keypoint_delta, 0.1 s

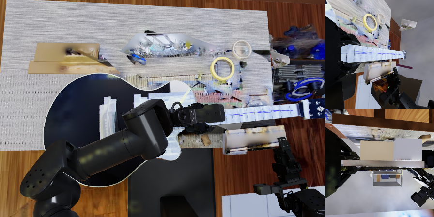R 492 766 -12, -18 0 98, 0 -100 0, 18. L 232 751 65, 74 66 7, 10 -1 -99, 53. Camera 869, 9 99 13, 100 -9 0

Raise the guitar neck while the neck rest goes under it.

R500500500500482500500518500 L497491502497498542506496459
